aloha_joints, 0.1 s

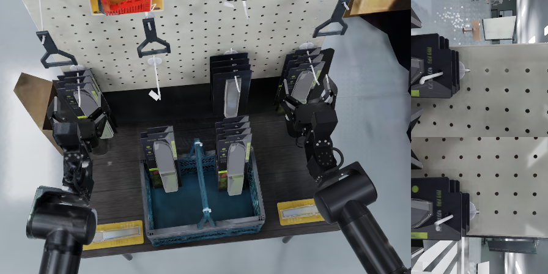R joints -19 -24 27 -81 -28 -3 -20, 659 -230 342, 100 0 2, 0 -100 3, 90. L joints -17 27 -16 -89 31 12 14, 659 291 361, 100 0 -8, 0 -100 1, 91. Camera 137 57 1412, 35 -4 -94, -10 -99 0
[-0.297, 0.467, -0.279, -1.559, 0.537, 0.206, 0.242, 0.86, -0.337, -0.420, 0.473, -1.413, -0.483, -0.046, -0.357, 0.85]

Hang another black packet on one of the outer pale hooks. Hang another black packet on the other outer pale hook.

[-0.194, 0.492, -0.268, -1.702, 0.561, 0.261, 0.311, 0.85, -0.238, -0.459, 0.479, -1.567, -0.490, 0.004, -0.425, 0.85]
